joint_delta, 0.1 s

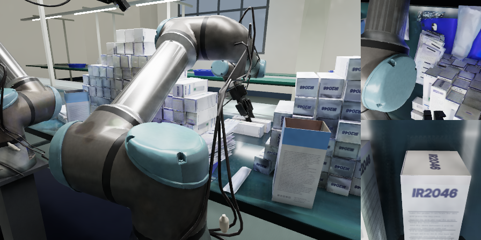R joints 98 -30 45 -100 -120 100, 819 -186 37, 0 -50 -87, 100 -1 0, 48. L joints 17 -131 111 -105 -75 -74, 288 61 475, 42 -46 -78, 1 86 -50, 5. Camera -245 -486 347, 80 53 -29, 55 -84 0

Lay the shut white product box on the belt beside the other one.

R500500503498500500501 L500500500500500500501
